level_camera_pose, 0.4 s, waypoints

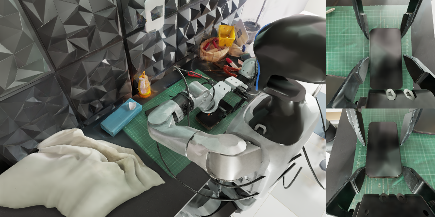R 239 648 536, -52 72 -46, -66 1 75, 77. L 194 631 495, 44 82 37, 67 -2 -75, 74. Camera 663, 0 78 62, 100 0 0
R560662384448572454434501575077 L549658374544582537567498425074

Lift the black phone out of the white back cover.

R560662384448572454434501575064 L549657374544582538567499425061
